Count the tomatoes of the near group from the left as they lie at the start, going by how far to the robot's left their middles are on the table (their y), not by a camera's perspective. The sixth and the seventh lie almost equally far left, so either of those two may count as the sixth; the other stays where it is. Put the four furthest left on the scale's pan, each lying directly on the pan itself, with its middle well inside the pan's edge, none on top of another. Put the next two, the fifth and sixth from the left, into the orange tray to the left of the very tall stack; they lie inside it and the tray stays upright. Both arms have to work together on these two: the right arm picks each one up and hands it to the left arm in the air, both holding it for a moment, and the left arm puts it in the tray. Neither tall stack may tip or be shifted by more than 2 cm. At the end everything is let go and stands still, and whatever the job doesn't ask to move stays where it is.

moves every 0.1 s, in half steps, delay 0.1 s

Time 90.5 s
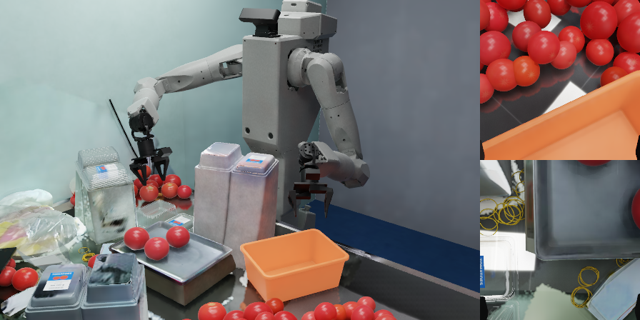C520 R428664640521593471439489422089e406612764 L558664574496563423400500505089e615678696 E500554

R520496577503490503500
R506502555
R502504553503496503500
R506504560501494504500
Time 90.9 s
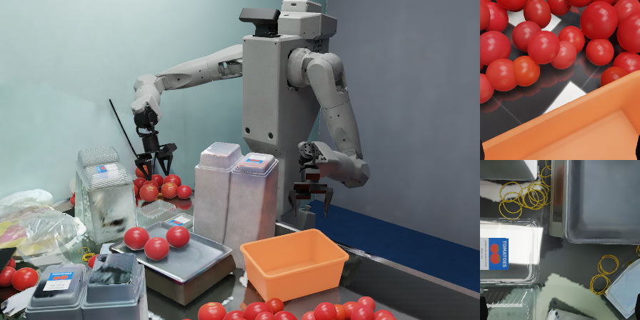C520 R430664651520594473442489419089e404611774 L558664574496563423400500505089e615678696 E500554

R520504577503490503500
R505506556
R501508554503496503500
R506508560501492504500
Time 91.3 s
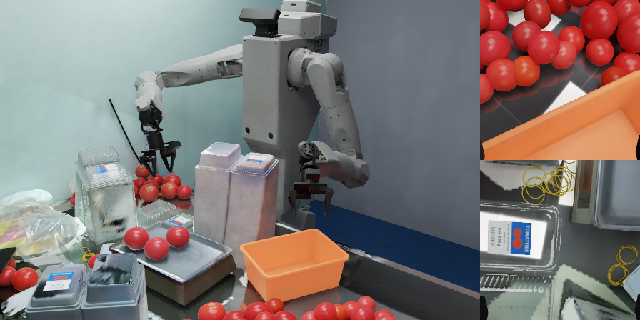C520 R432665662520595475446489417089e403609783 L558664574496563423400500505089e615678696 E500554

R517508577503490503500
R503510554
R499510552501496502500
R507512559500492503500
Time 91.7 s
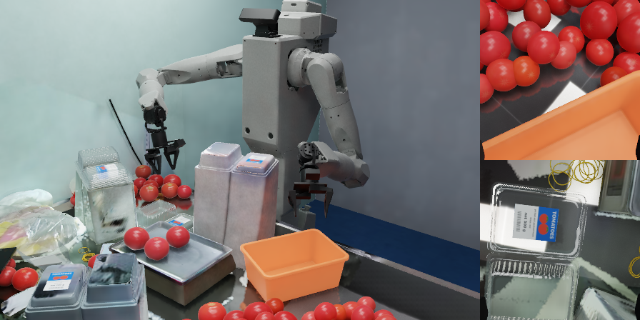C520 R434667674519595477450490414089e403607793 L558664574496563423400500506089e615678696 E500554

R514514577503490503500
R502512556503494503500
R499512552503494503500
R504512559503492503500
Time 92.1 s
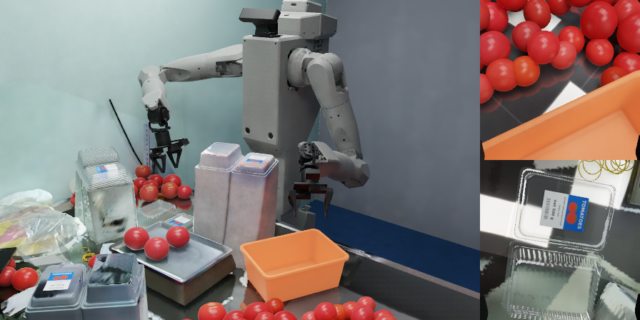C520 R436669685519596480455490411089e404606802 L558664574496563423400500505089e615678696 E500554

R512516574503490503500
R501514554e511496548
R501514554501496502500e512494549
R506516560501494502500
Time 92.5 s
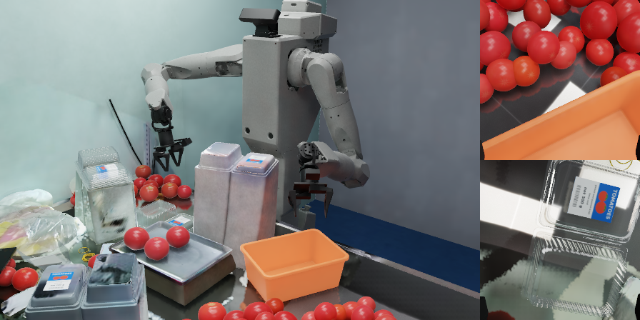C520 R437672695518597482460491409089e405604810 L558664574496563423400500505089e615678696 E500554

R510522580504490502500
R499514555503496503500
R497514552503496503500
R502516558503492503500
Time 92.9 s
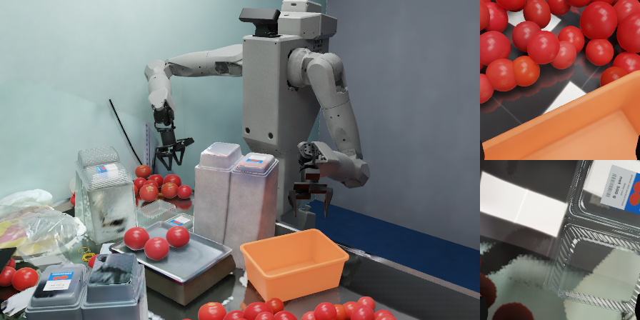C520 R437675707518597484464491407089e408601821 L558664574496563423400500506089e615678696 E500554

R506518573503490503500
R499514555
R496514552501498502500
R496518558500494503500
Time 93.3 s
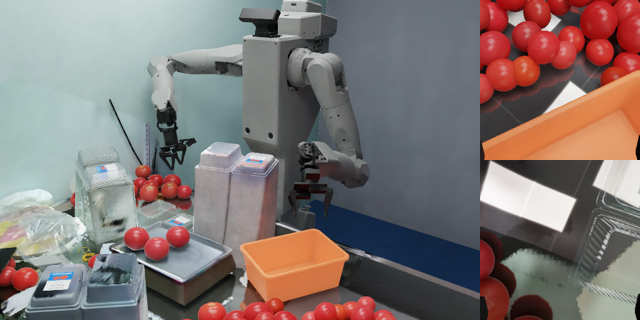C520 R438679718517598486469492405089e411597830 L558664574496563423400500505089e615678696 E500554

R499522574503492503500
R496518558504496502500
R495514551501496502500
R496516555500494503500
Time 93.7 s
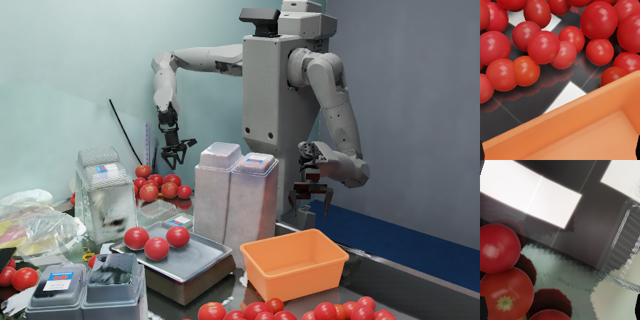C520 R437683729517598488472493404089e414594837 L558664574496563423400500505089e615678696 E500554

R498524572503492503500
R496518558
R498518551503498500500
R498522551500494503500
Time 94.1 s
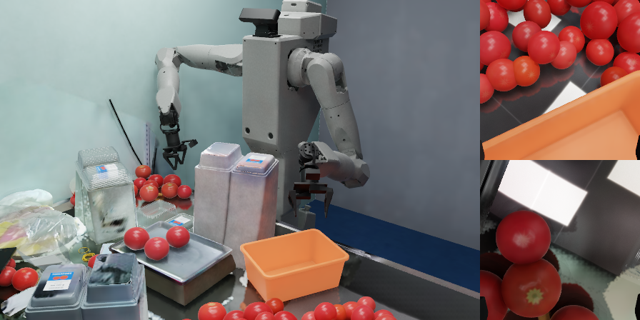C520 R437687740516598490477494403089e419589844 L558664574496563423400500505089e615678696 E500554

R497528559501494502500
R499524555
R500524528501498502500
R499528508
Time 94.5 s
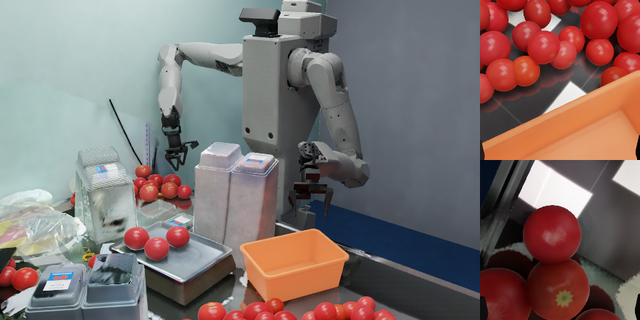C520 R437692749515598491480494402089e421586849 L558664574496563423400500505089e615678696 E500554

R504532505
R507528505
R503520503501498502500
R501516502
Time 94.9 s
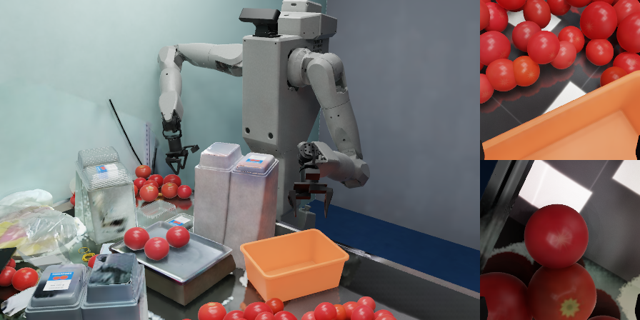C520 R437697750514598490481493402089e421587848 L558664574496563423400500505089e615678696 E500554

R503516503
R503516503
R503516503
R501512502
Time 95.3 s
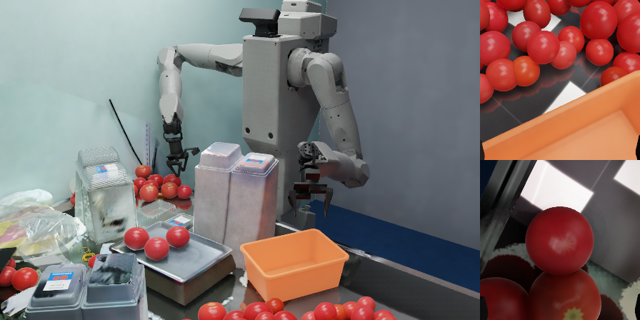C520 R438700751514599491482494402089e421588847 L558664574496563423400500505089e615678696 E500554

R500506500
hold
hold
hold
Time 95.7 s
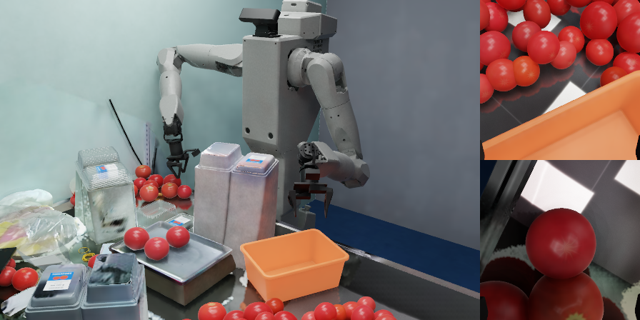C520 R438701751514599491482494402089e420590846 L558664574496563423400500505089e615678696 E500554

R505528496
R512558493
R519562495
R521552493
R512542495
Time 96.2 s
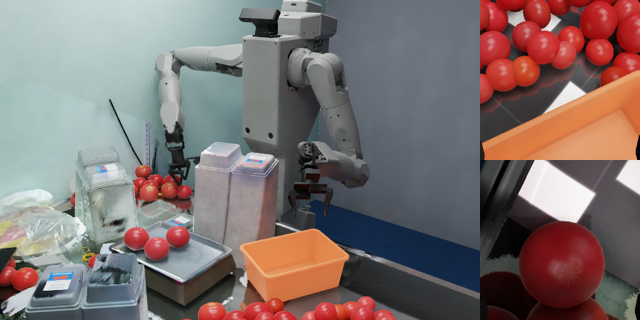C520 R440711750514599491482494402089e418595843 L558664574496563423400500505089e615678696 E500554

R505538496
R504532499
R509526498
R506518498e505520496
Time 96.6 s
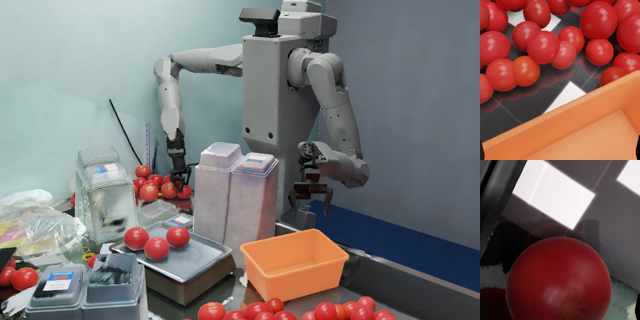C520 R441718749514599491482493402089e417599840 L558664574496563423400500505089e615678696 E500554

R504516499e506518501
R507518505
R513524513
R512520508
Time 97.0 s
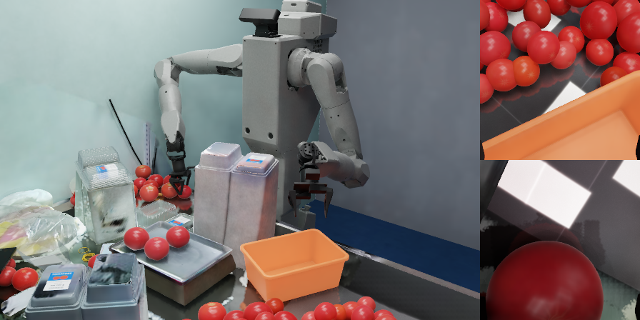C520 R440720747513599489481492402089e418602839 L558664574496563423400500505089e615678696 E500554

R503512500
R499504498500498500490
R500500500500498500490
R500498500500500500481
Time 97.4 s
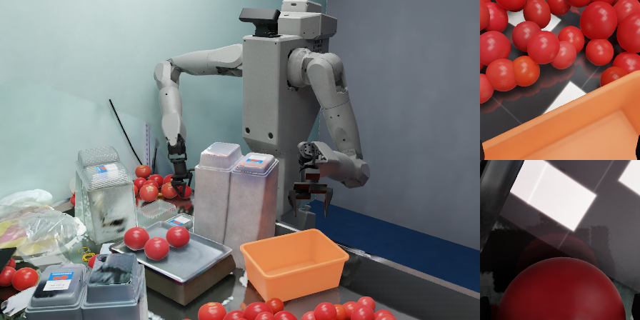C520 R441723749514599491482494402082e418603838 L558664574496563423400500505089e615678696 E500554

R500498500500500500481
R502498499500500500481
R502498499500500500481
R502498499500500500481
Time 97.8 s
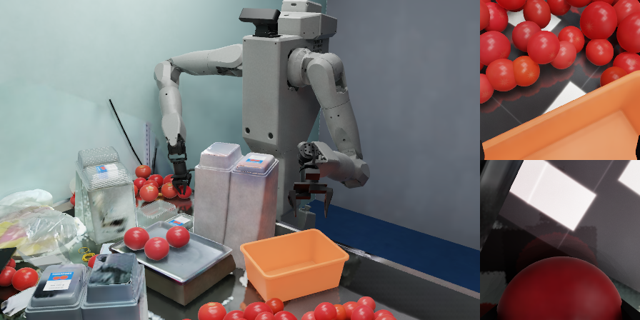C520 R441723749514599491482494402056e418603838 L558664574496563423400500505089e615678696 E500554

R503498500500500500481
R503498500500500500490
R503498500500498500490
R502498499500498500490
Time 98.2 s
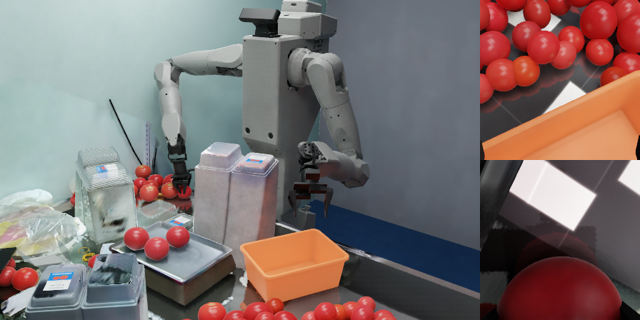C520 R441723749514599491482494402055e418603838 L558664574496563423400500505089e615678696 E500554

hold
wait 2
R500482500
R500468500
R500444500
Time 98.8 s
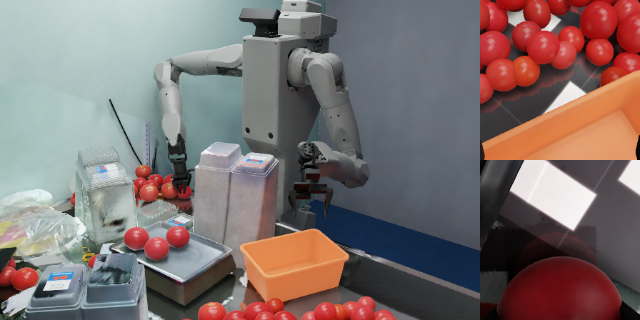C520 R442723749514599491483494402055e418603839 L558664574496563423400500505089e615678696 E500554

R497426500
R493404495497506500490
R495394497499508498490
R497394471497512497490
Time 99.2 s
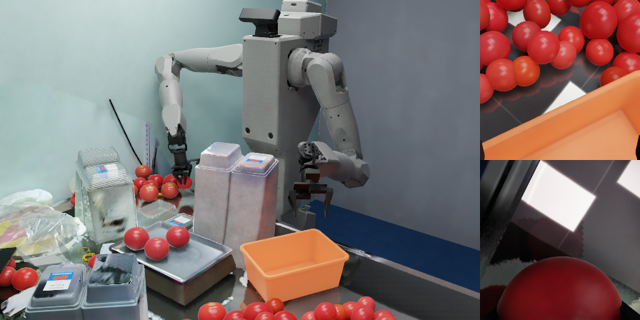C520 R443712749515598491482494402055e418597842 L558664574496563423400500505089e615678696 E500554

R498400442496516498490
R504414411495518497490
R513426396493516495490
R510444403495514497490
